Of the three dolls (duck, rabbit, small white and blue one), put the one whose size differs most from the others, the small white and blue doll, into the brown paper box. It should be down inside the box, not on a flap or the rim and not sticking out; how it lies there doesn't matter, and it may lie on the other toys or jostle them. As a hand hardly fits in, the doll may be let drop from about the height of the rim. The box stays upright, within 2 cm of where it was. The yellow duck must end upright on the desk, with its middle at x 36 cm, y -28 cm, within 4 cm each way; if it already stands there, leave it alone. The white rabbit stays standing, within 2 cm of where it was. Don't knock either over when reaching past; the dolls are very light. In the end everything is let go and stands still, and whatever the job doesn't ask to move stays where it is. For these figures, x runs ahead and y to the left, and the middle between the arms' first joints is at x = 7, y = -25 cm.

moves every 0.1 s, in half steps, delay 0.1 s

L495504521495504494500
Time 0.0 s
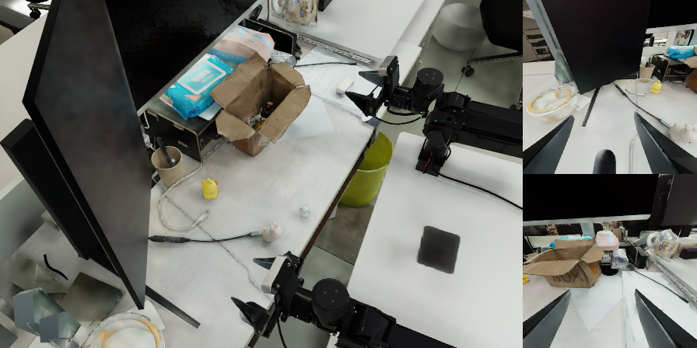C554 R559710480413509549550504587087 L489713343411513544544503590087

L488510542492506488500
L477502577486512482500
L464490601484514481500
L456492621482516478494
L455500627480516474494
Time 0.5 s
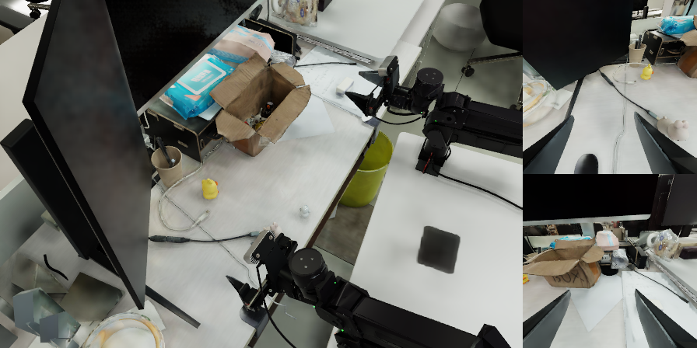C554 R559710480413509549550504587087 L485721362423541549556506583085

L456508630477518469493
L461518630476520465500
L466524627475520464495
L470526625472522463500
L475524609474520466500
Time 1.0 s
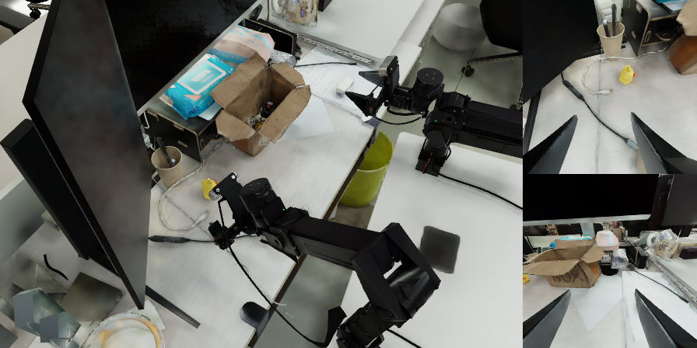C554 R559710480413509549550504587087 L475725393446569548570505571076

L480522593477518469500
L488516569481514476500
L492510551486510482500
L499502525493506490500
L502496508
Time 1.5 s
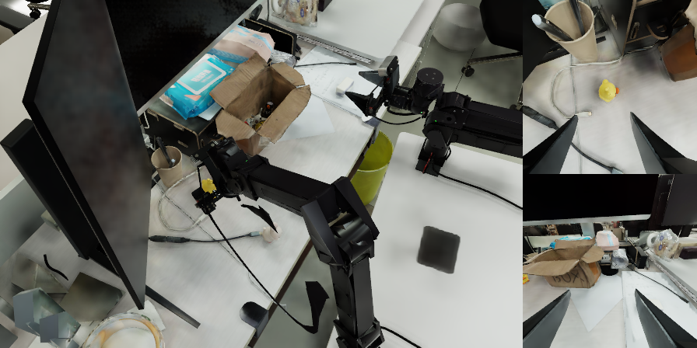C554 R559710480413509549550504587087 L471730409464583542576500565076

L502492504
L498490505
L498490505
L498490505
L499492503
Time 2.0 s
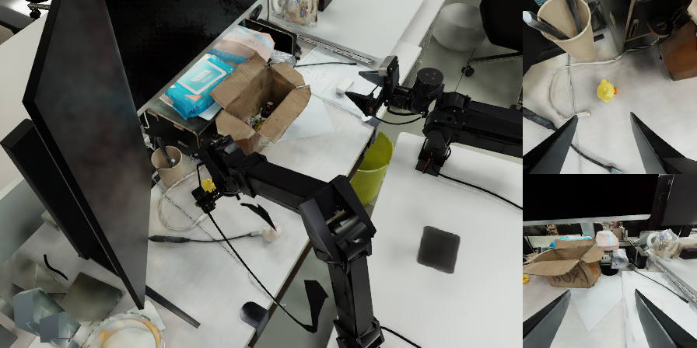C554 R559710480413509549550504587087 L471730409465584542577500564076

L501494502
hold
hold
hold
hold
L510482488501500502460
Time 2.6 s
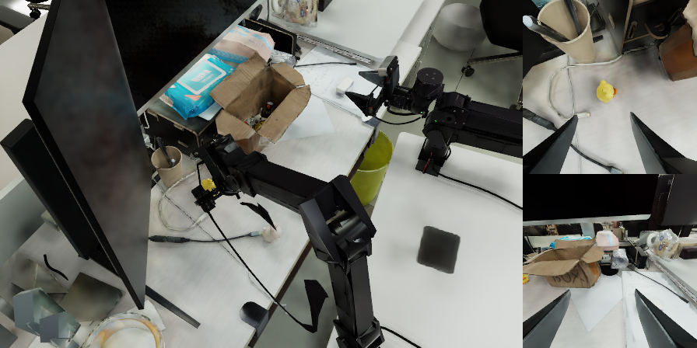C554 R559710480413509549550504587087 L471730409465584542577500564076

L520464474501500502460
L553446464500500500460
L581440456497498499460
L609442462497494499471
L619448464497492499489
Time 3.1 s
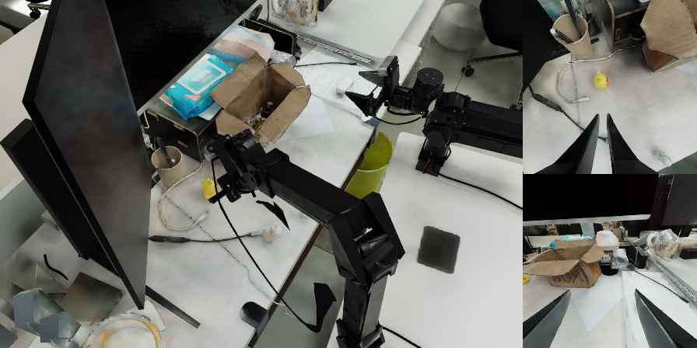C554 R559710480413509549550504587087 L483717403464582544578500563006

L629468476496490497500
L632482486496488497500
L626522510496486497500
L617550526497484499500
L590568535498484501500
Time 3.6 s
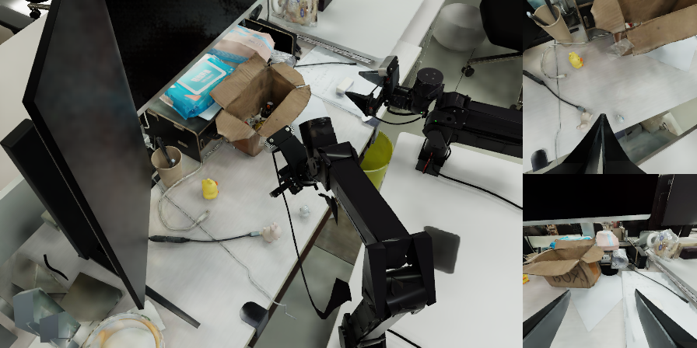C554 R559710480413509549550504587087 L515712403463583542576501565000

L567568540501486502500
L526558534502488504500
L498552528502492504500
L480540519502494504500
L479534515
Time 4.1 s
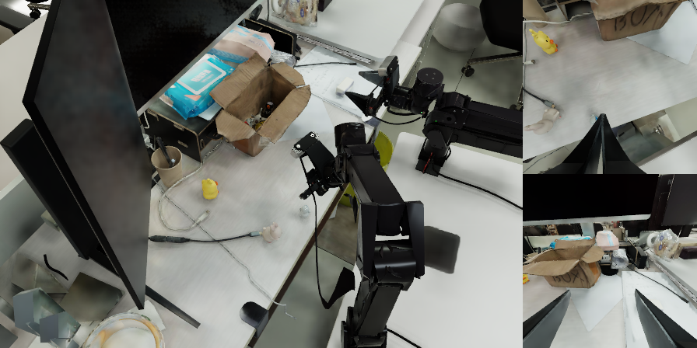C554 R559710480413509549550504587087 L526726411461583540572501569000

L486522507
L492514502
L495508498
L496508497
L495508496
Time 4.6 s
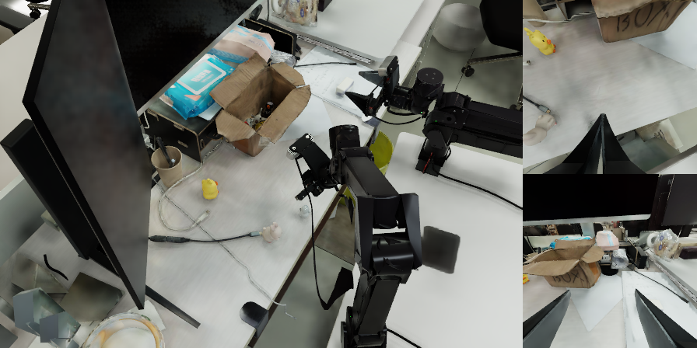C554 R559710480413509549550504587087 L524728412461583540572500570000

L495508496
L496506497
hold
hold
hold
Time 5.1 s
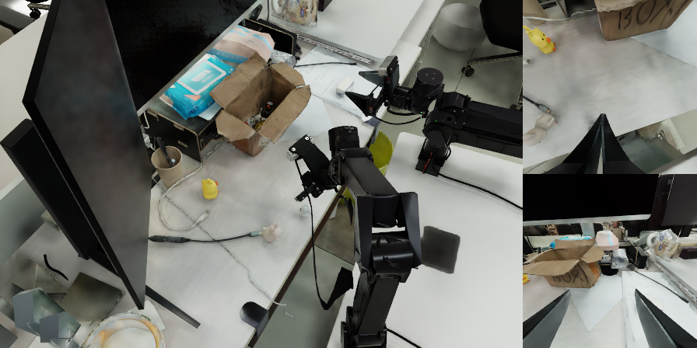C554 R559710480413509549550504587087 L524729412460583539572501570000

L499498498500498500540
L499498498500498500540
L499498498500500500540
L502498499500500500530
L502498499500500500516
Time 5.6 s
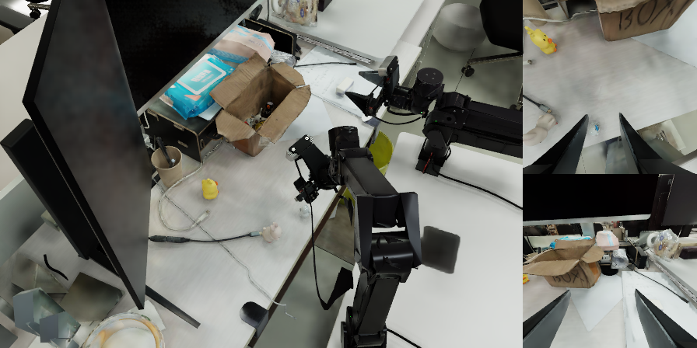C554 R559710480413509549550504587087 L524729412460583539571502570054

L500498500500500500506
hold
hold
L509482491
L517466485
L525452474
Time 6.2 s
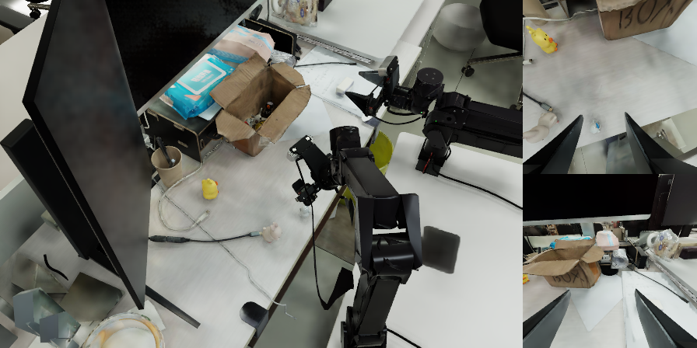C554 R559710480413509549550504587087 L525727411460583539572502570060

L529448465500496500500
L525482456499490498500
L517518453499484498500
L509554453499478498500
L507568456500476500500
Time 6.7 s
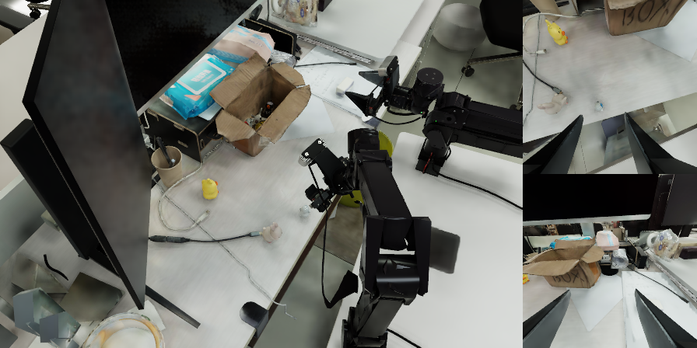C554 R559710480413509549550504587087 L531725400457583535567503575060

L502556470504480500500
L501542479504484500500
L499520494504490500500
L499508498
hold
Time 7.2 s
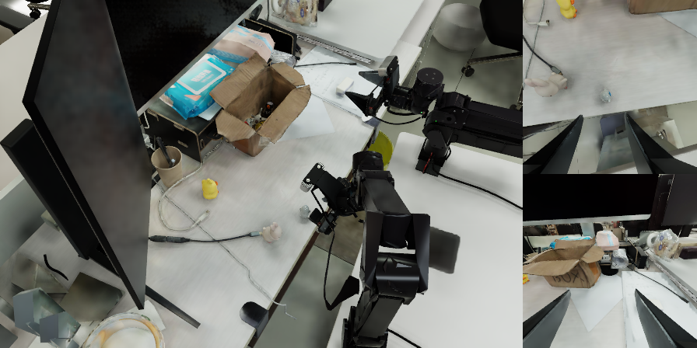C554 R559710480413509549550504587087 L531733396454583532559501581060

hold
hold
L500478500500500500460
L502454499500500500460
L505410497500500500460
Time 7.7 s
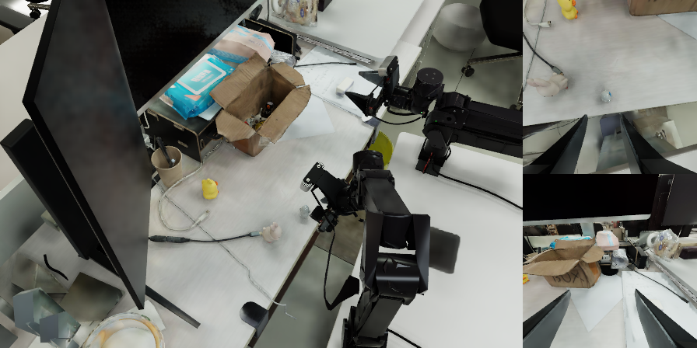C554 R559710480413509549550504587087 L531731396454583532558501581037

L505382493498500501474
L497368504498502501488
L489368514497506504500
L474388549498514505500
L460410576498520505500
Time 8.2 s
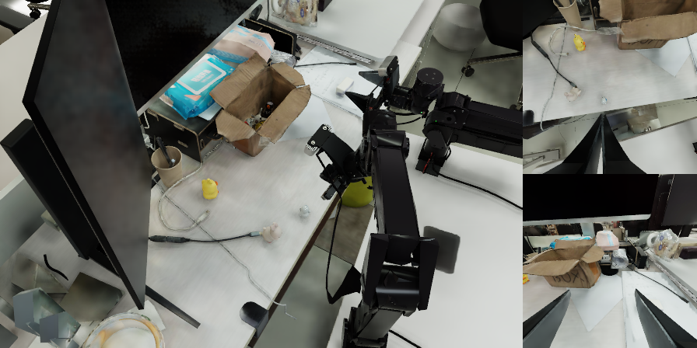C554 R559710480413509549550504587087 L531702401454581536560498580000

L450444604499526507500
L447460617501530506500
L447472628505532506500
L446470631507534505500
L447470633508534507500
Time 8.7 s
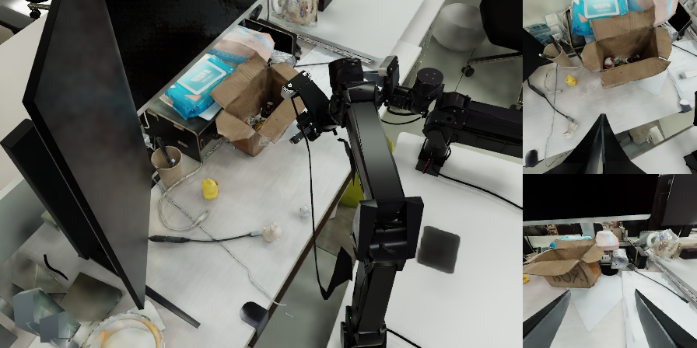C554 R559710480413509549550504587087 L516689430457577547574500567000

L448472630508534507500
L452496621507530505500
L455520610505526504500
L469552585501520502500
L480570562501514502500
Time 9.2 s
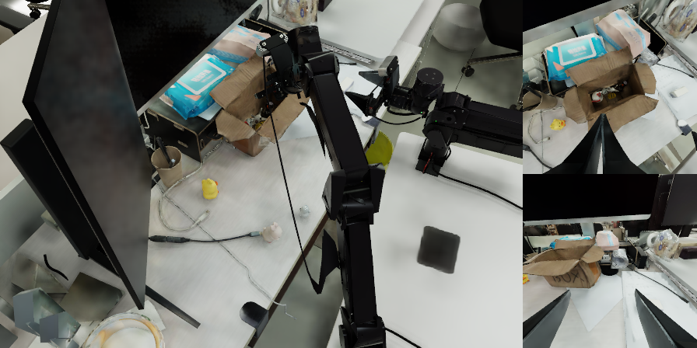C554 R559710480413509549550504587087 L504690455463573557585501553000

L488558542504508500500
L492542533506504499500
L497516520506504499500
L499502512
L502494508
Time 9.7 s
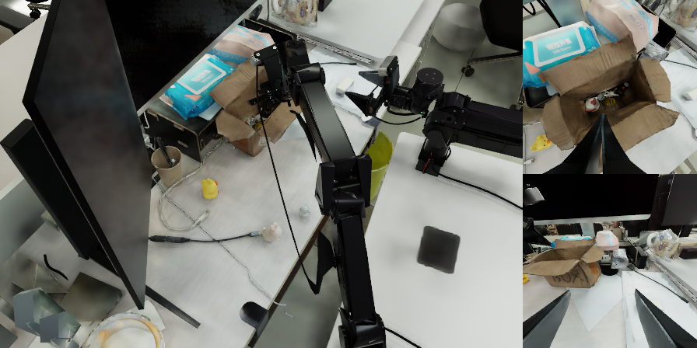C554 R559710480413509549550504587087 L502703462465573558586502550000

L501492506
L503492505
L503492505
L502494504
L501494502
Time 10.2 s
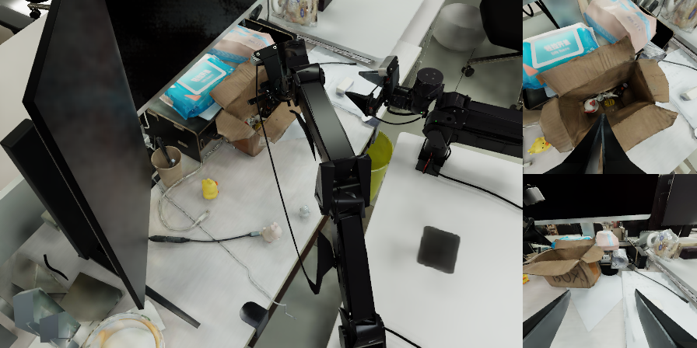C554 R559710480413509549550504587087 L502702463466573559587501549000

L500496500
L500498500
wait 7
L490498480498498501514
L479498459497496499508
L461496423497492499518
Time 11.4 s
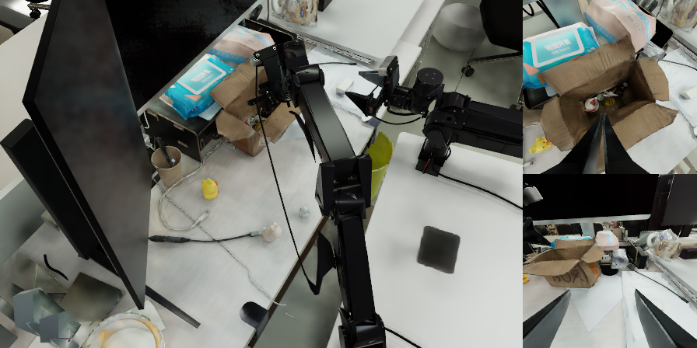C554 R559710480413509549550504587087 L501702459466574558587501550010

L446496399499490498511
L439494385497488499523
L437494382497490499516
L441498380496490497525
L441502380495490496517
